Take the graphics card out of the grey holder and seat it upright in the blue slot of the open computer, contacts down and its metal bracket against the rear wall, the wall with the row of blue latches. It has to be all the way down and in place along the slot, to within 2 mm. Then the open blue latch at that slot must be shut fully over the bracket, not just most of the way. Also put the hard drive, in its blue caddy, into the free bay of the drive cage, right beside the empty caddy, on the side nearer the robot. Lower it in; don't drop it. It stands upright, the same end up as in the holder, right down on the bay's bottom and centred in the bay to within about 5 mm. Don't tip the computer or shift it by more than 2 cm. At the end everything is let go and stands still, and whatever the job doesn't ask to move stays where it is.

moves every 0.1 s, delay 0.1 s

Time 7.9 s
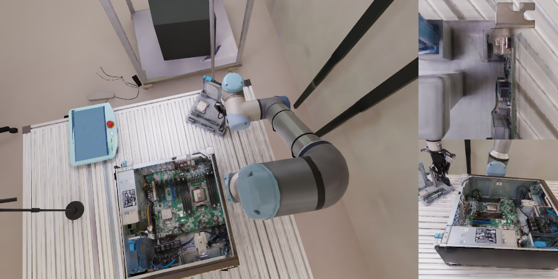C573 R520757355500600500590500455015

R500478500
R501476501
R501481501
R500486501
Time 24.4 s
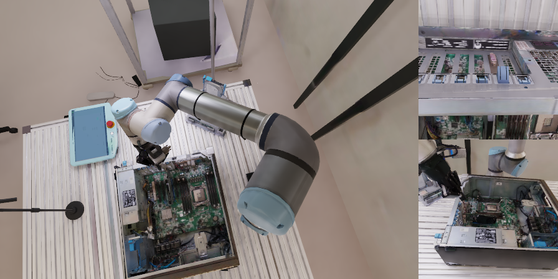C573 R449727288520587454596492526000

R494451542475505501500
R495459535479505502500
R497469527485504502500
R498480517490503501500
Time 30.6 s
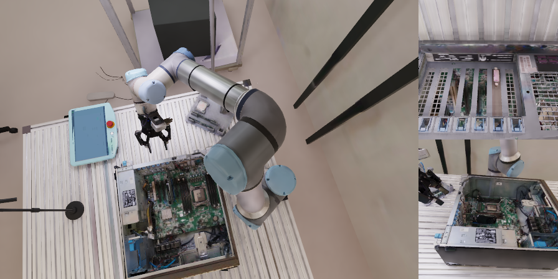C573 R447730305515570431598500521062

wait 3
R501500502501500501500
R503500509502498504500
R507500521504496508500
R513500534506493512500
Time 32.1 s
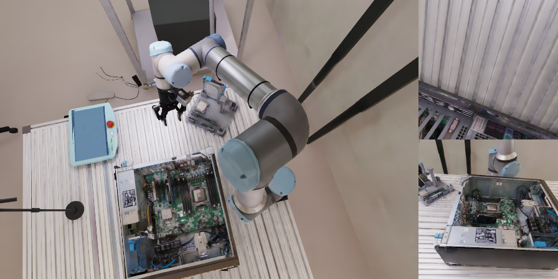C573 R462728338502587451585525547062

R576485595527474516500
R580483590527474512500
R583481583526475508500
R582480575525476505500
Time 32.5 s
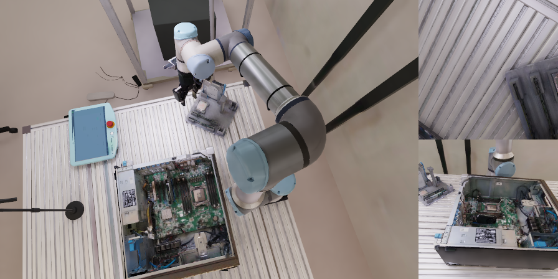C573 R479724362496596471568524569062

R580480566523478502500
R574481556520480500500
R565483545517483498500
R554486535514487497500
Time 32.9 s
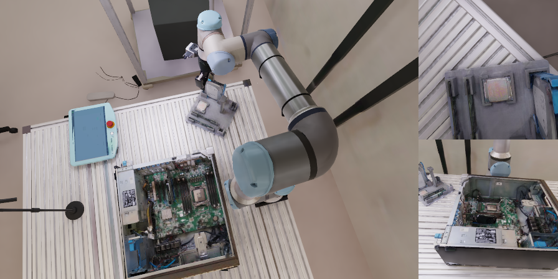C573 R498719378497599489553510584062

R539490524510490497500
R525494515506494498500
R515497508503497499500
R508499504
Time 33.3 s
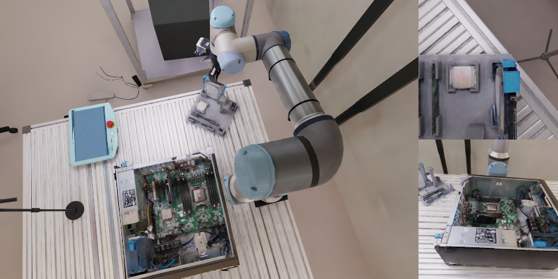C573 R509716385500600499545501589062

R504500502
hold
hold
hold
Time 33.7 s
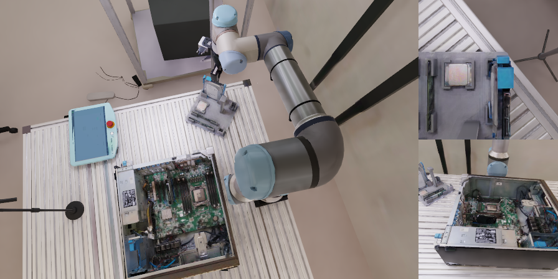C573 R510716386500600500544500590062

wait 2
R496515504
R490546511
R484577516
R482584515
R486568511
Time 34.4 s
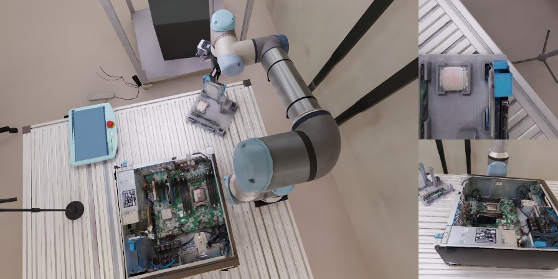C573 R509725388500600500544500590062

R491545506
R495525503
R497513501
R498505500
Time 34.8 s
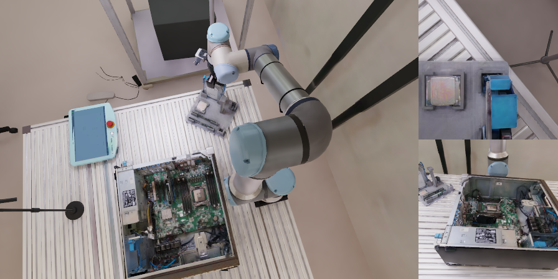C573 R506738391500600500544500590062

hold
R500497500
R501495500
R501495500
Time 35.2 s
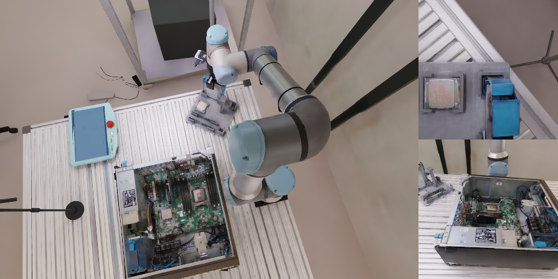C573 R505740391500600499544501590062

R501495500
R501496501
R501498501
hold
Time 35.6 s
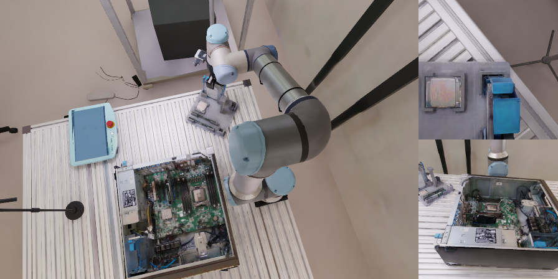C573 R506739390500600499544501590062

hold
hold
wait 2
R499501500500499500460
R500501499500499500460
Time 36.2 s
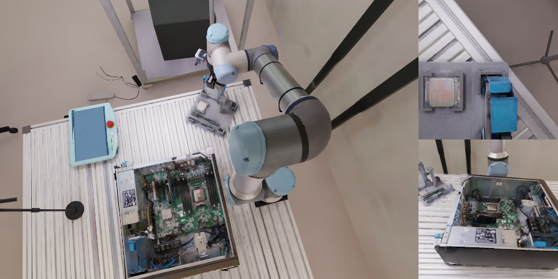C573 R506738391500600500544500590062

R500501499500499500460
hold
R500501499500500500460
R500500499500500500467
